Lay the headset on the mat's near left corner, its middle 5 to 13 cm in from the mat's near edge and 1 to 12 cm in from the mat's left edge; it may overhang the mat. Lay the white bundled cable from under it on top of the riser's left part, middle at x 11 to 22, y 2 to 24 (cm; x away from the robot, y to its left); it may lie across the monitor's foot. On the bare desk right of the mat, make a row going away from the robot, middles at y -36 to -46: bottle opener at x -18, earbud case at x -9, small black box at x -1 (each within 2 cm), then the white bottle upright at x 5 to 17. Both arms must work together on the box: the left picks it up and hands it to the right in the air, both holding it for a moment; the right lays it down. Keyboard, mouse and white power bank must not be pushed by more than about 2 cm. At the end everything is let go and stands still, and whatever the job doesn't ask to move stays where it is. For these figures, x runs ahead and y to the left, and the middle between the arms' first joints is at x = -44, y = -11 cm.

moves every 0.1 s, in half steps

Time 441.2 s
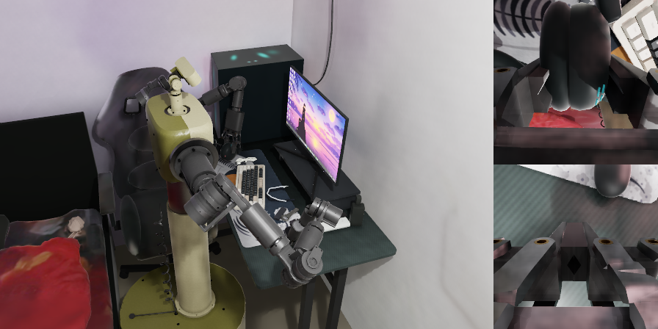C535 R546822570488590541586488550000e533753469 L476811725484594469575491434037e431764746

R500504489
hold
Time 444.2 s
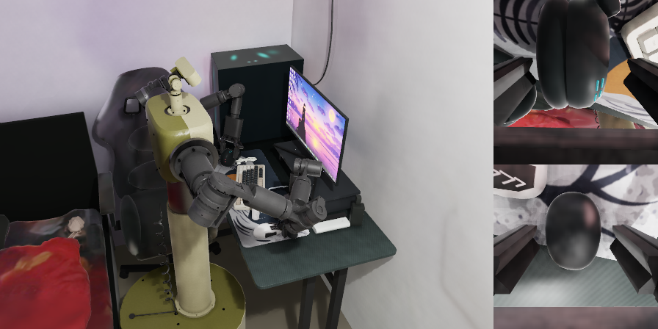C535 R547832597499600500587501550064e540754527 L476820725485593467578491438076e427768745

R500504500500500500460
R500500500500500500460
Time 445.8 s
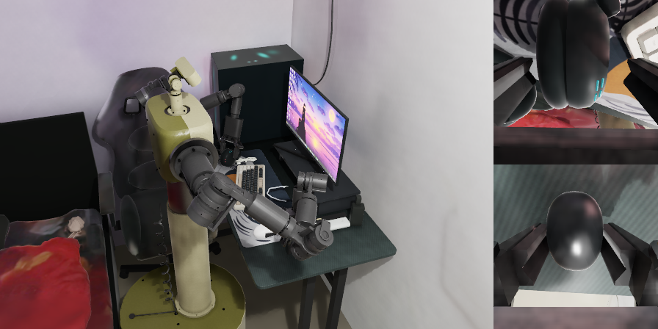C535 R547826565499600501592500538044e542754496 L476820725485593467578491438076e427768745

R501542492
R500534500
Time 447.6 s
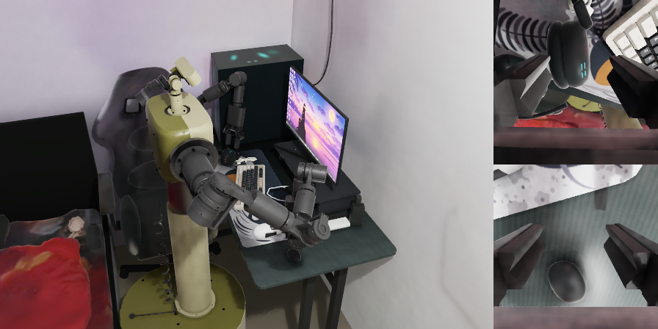C535 R549823586501600508600500497054e541757513 L482807730489596476568490428053e433761748

R508494620511556500500 L549542522526544472500e481504510
R508492621511554500500 L557554525528550468500
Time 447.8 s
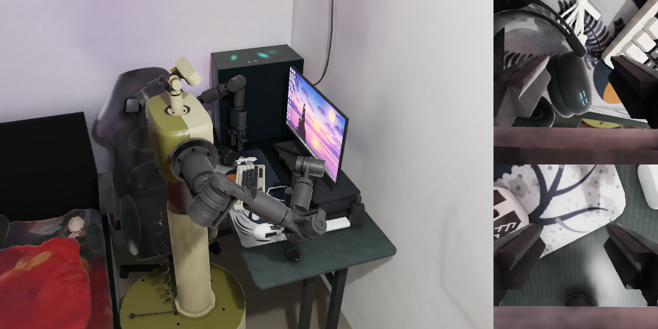C535 R550823596502599511598500481054e539758521 L486811732495599485557490418054e432761749

R509494618511554500500 L553554523526548472500
R508494620513556501500 L549550522524544473500
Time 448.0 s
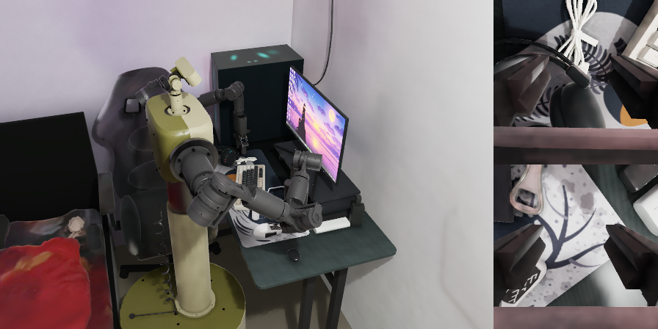C535 R551822611506599515589502455054e535758533 L493818735507600497535495406054e427763750

R507494613511550500500 L533536515516530481500
R505494601509546499500 L518522509511516489500
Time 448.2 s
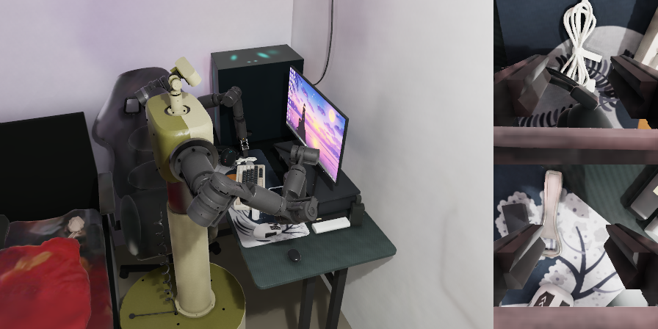C535 R552822623509598518579504438054e532757542 L496822736513599501526498403054e424764750

R503494572506532500500 L509510506506508496500
R503496542504518500500
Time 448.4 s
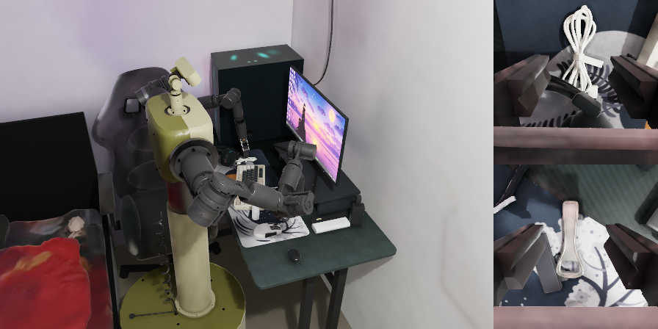C535 R552821629510598519573505432054e529755548 L497822737514599503523499403054e423764750

R501498520503508499500
hold
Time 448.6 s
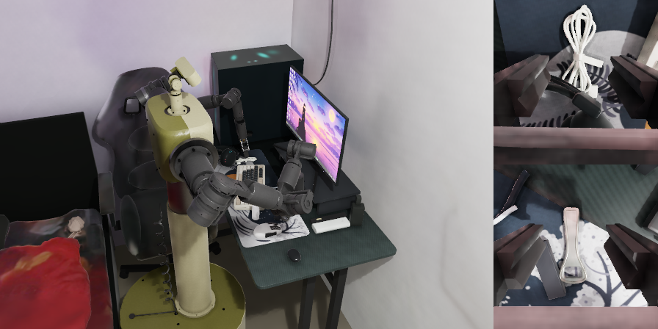C535 R553821631512597519570505429054e529755549 L497822737514599503523499403054e423764750

hold
hold
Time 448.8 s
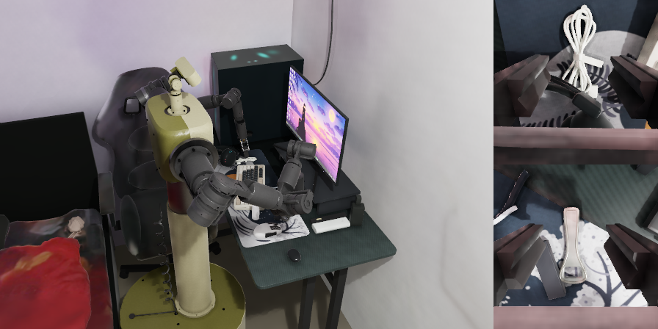C535 R553821631512597519570505429054e529755549 L497822737514599503523499403054e423764750

R499512504500498500487 L503512499500502500489
R497524507500496500487 L506526500500502500489
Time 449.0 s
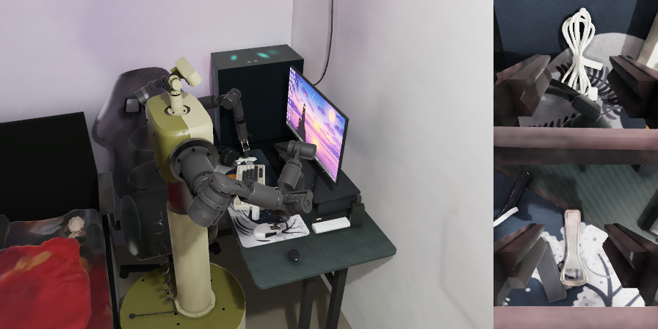C535 R553822632512597520571506430046e528755550 L498824737515599503522499402047e423765750

R498532510500496500490 L506536500500502500492
R501540509 L506540500
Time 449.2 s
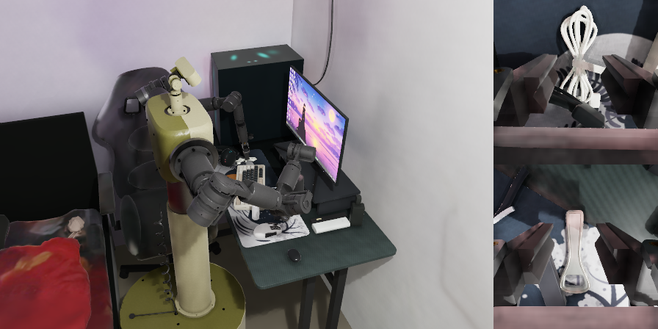C535 R553825632511597520572506431038e527756550 L498827737515599503521500402041e423766749

R501536507 L504536501
R502530505 L504530501
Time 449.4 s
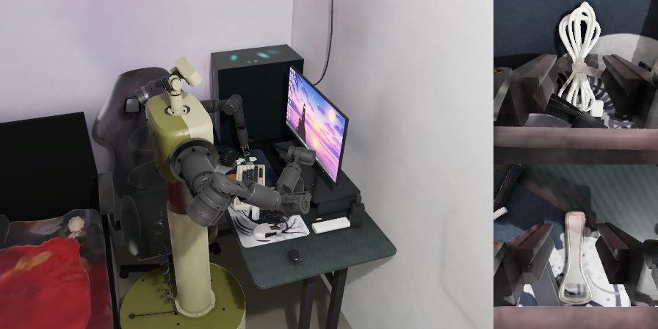C535 R553830633511597520572506431039e526757550 L499831737515599503521500402041e422767748

R501516503500500500461 L503518499500500500460
R500504500500500500461 L500504500500500500460
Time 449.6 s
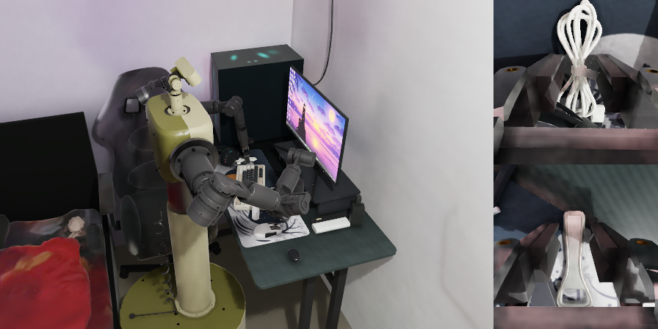C535 R553832633511597519572505431023e526757551 L499833737515599503521499402025e422767748

R500500500500500500472 L500500500498500499470
R500500500500500500483 L499498502500500500480
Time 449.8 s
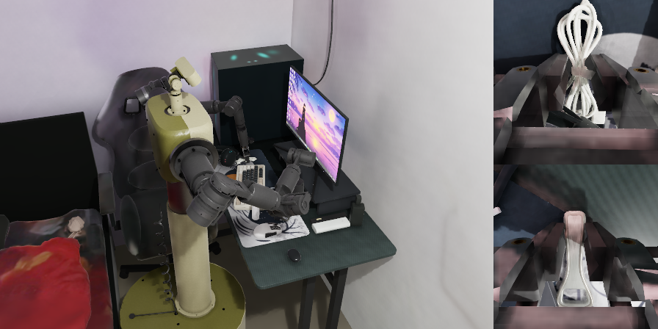C535 R553832633511597519572505431017e526757551 L499833737515599502521499402021e421767748

R500500500500500500483 L500496500500498500480
R500500500500500500483 L500498500500498500480
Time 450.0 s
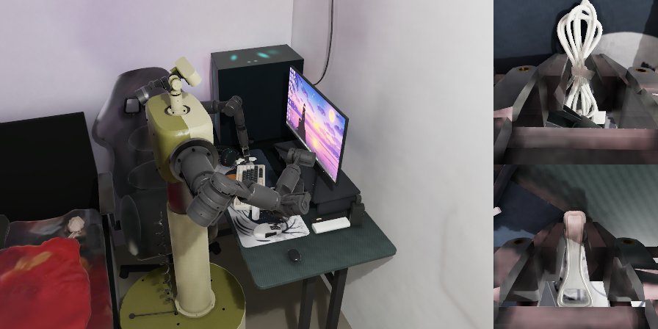C535 R553832633511597519572505431017e526757551 L499833737515599502521499402021e421767748

hold
hold
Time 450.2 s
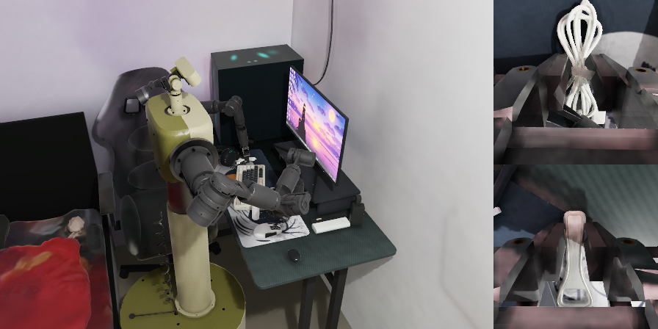C535 R553832633511597519572505431017e526757551 L499833737514599502522499402021e422767748

R500486500 L508490501
R500472500 L514480503
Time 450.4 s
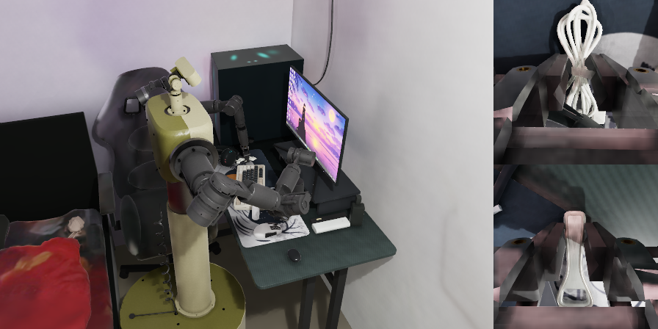C535 R553830633511598519572505431017e526756551 L499831737514599502522499402021e423767748

R498450495 L538478508
R497430492 L558482512
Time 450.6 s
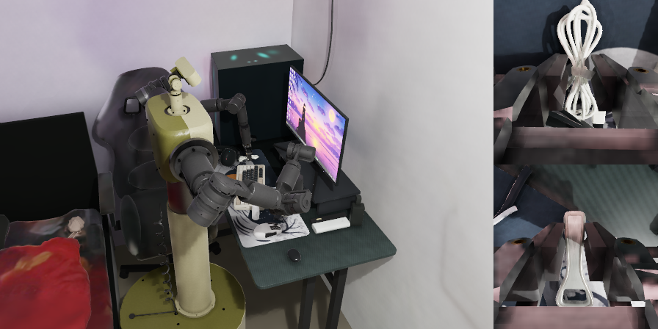C535 R552824633511598519572505431017e528755550 L504830738514599502522499402021e427765748

R490444477500486500490 L553456508
R483464457500474500490 L541428505
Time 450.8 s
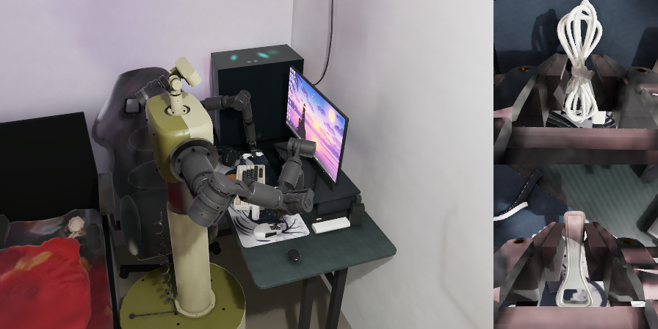C535 R551818632510597520575506435017e529754549 L508827739513599503522500403021e431763748

R471482428500460500490 L530420478
R459498404499446502490 L525418448501502498490
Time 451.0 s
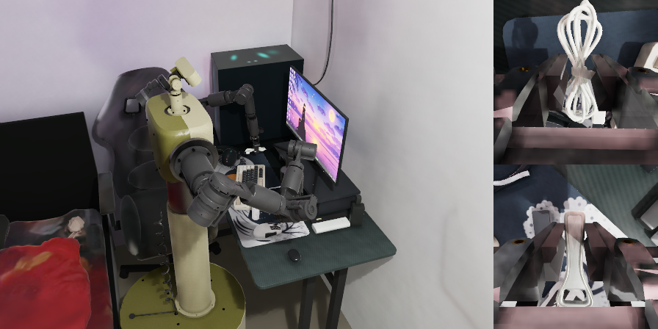C535 R547816622506597522587506452017e533757539 L512816736514599503522500403021e438759747

R453502397499444502490 L519430419500504496490
R453502395500446500490 L518440402
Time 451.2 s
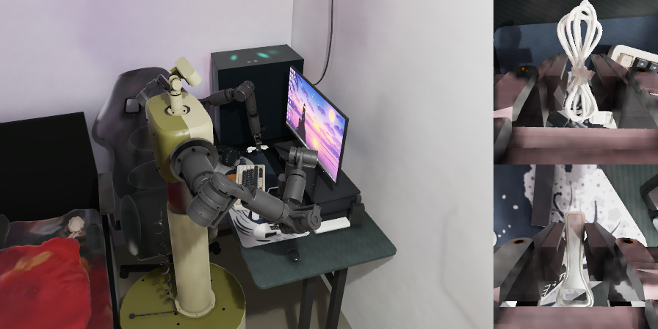C535 R542816611501597523596506472017e536760528 L514808727515599502522499402021e444758744

R457502392500444500490 L518444395
R459502391500444500490 L520444396501502496490
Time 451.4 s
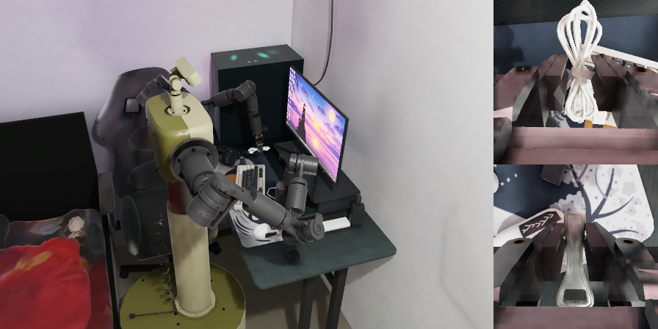C535 R537816600496597523600505494017e538761518 L516803715516599502522499402021e452757738

R457502392500446500490 L536448398502504494490
R457502391498446499490 L551456400501504492490
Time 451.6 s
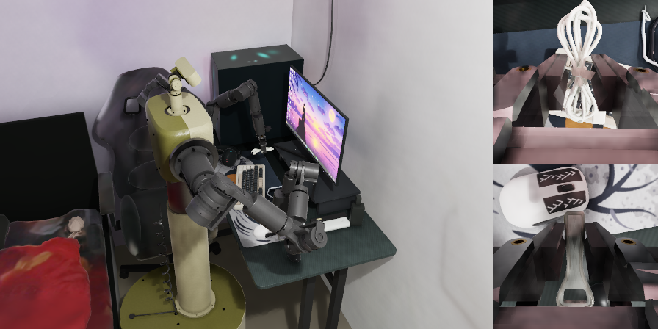C535 R532816588492597521599505516017e539760507 L520797704519598503520499402021e459755732

R454500393499444502490 L573470413502506484490e549492436
R456502394499446502490 L592484427503510475490e535498445
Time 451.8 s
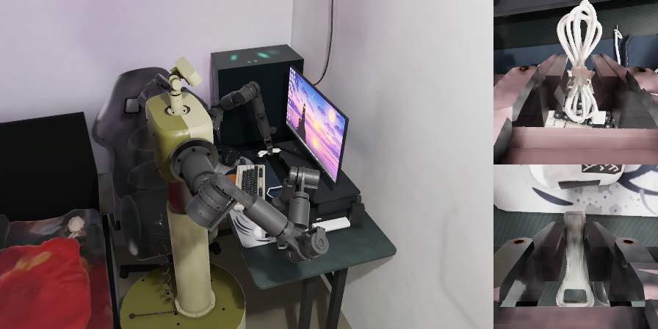C535 R527816577487597519593506537017e539759497 L529795695526597503517499402021e464754725

R462506405500452500490 L602496439503508475490
R466508422500456500490e501470432 L607502448503508475490
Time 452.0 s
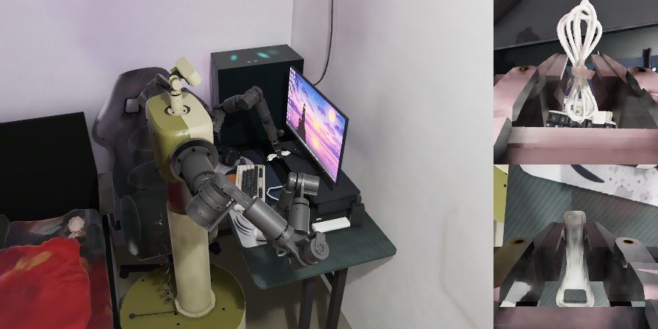C535 R523817568483597516584506554017e539757489 L540795689535594504514499401021e466754721

R479532449498476499490e495482448 L603522479501506486490
R490556472498492499490 L597542506500502494490
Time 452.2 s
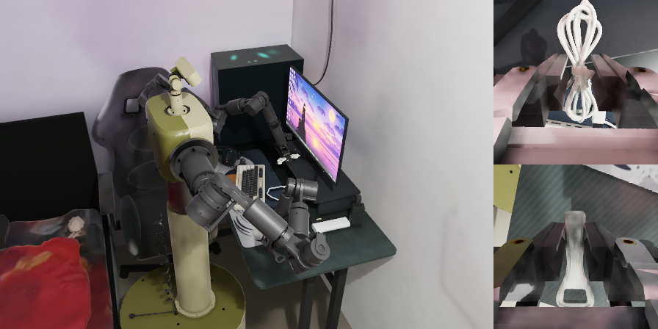C535 R521821563483597515580505560017e538755484 L551798688539592503512499401021e468753719

R496554490 L569542515e509500478
R499546497 L546534514e506502481
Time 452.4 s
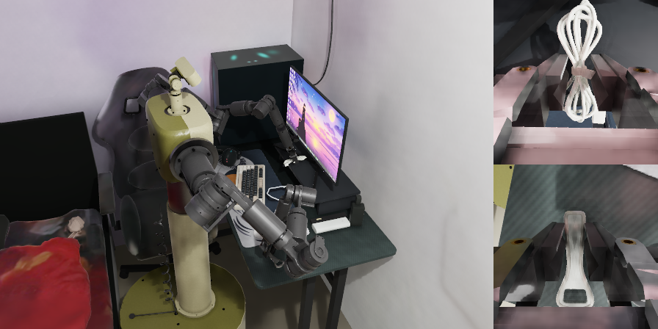C535 R521827563483597514579505561017e536757482 L558802690540592504512499401021e469753717

R500534500 L521528506
R500526500 L504522500
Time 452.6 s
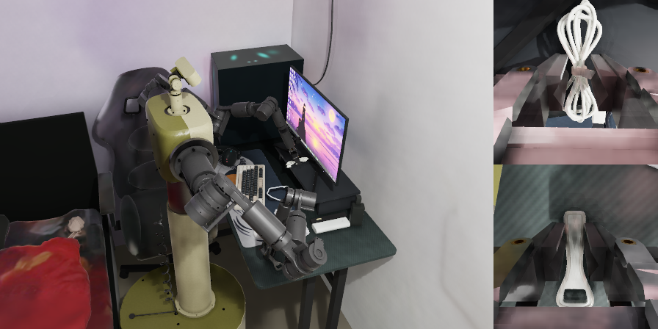C535 R521829562483597514579505560017e535758482 L560804691539592504513499401021e469753716

R498514499500500500524e507488494 L500512500500500500524
R500502500500500500524e511480494 L502504501500500500524
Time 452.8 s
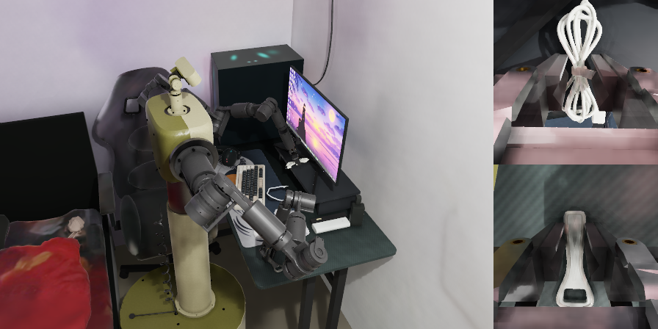C535 R520832562482597514579506561026e535758481 L560805690540592504512499401029e469754716

R501500498500500500522 L501502498500500500522
R500500500500500500507 L500500500500500500507
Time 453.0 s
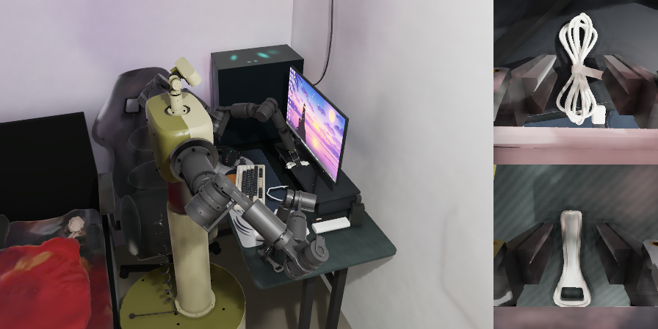C535 R521831563483597514579505561039e536757481 L560805690540591504512499401042e469754716

hold
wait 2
R503486497 L494488500
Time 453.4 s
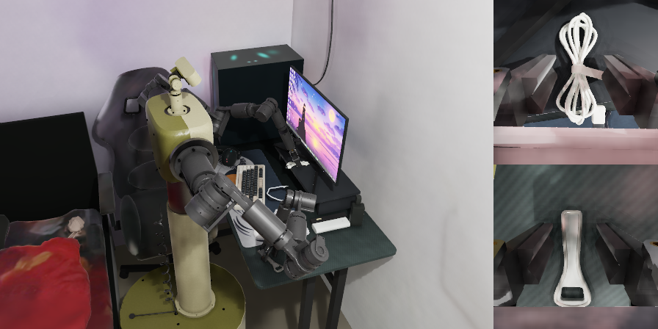C535 R521831562483597514579505561039e536756481 L560805690540592504512499401042e469754716

R506472496 L488474497
R528448505504508501513 L484468491499498502513
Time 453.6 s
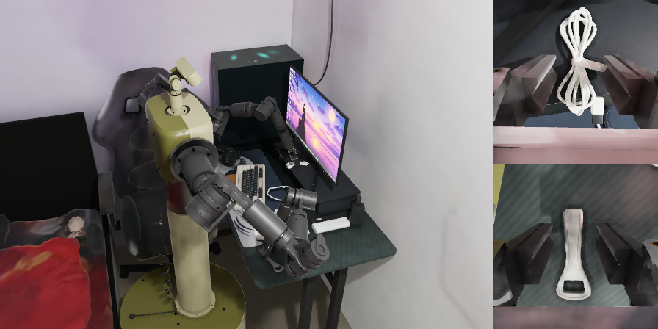C535 R522827562482597515580506560040e537754481 L558803690539592504512499401044e469753716

R547428512507514503513 L481464484499496504513
R571426528514522503510 L480470470489484511510
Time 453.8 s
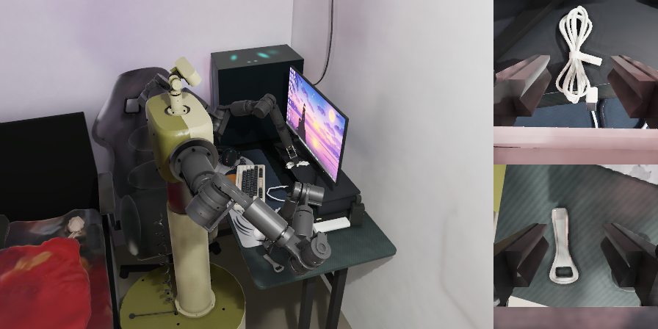C535 R528819564482596520584505555049e539751480 L556800688537593504516497401053e471752715

R585432540518530503500e516460483 L481478462483472517500
R591434543518532503500e515464489 L476482441476462523500
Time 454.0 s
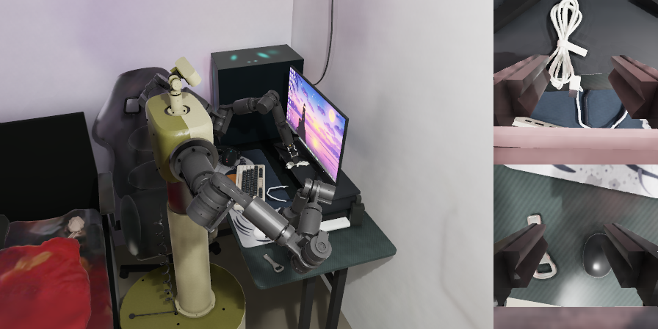C535 R535813568483595526588502547050e540748478 L554798684532595502525493403054e473749711

R591436543516532504500 L473484422471454529500
R585440540516530504500 L475490421471456529500e530448456
